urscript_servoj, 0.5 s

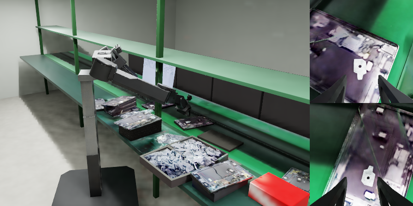R joints -65 7 98 -61 -81 -21 35, 574 49 77, 45 32 -84, 58 -81 1, 45. L joints 32 -79 -78 87 62 -16 0, 339 434 73, 56 -38 -74, -57 -83 0, 45. Camera 95 -1756 842, 13 93 -34, 99 -13 0
servoj([-1.1398, 0.1274, 1.7050, -1.0588, -1.4129, -0.3725, 0.6057]) # right
rq_move(140) # right
servoj([0.5543, -1.3752, -1.3570, 1.5237, 1.0881, -0.2801, 0.0067]) # left
rq_move(140) # left

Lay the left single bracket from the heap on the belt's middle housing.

servoj([-1.1419, 0.1427, 1.6920, -1.0692, -1.4148, -0.3805, 0.6066]) # right
rq_move(137) # right
rq_move(138) # left
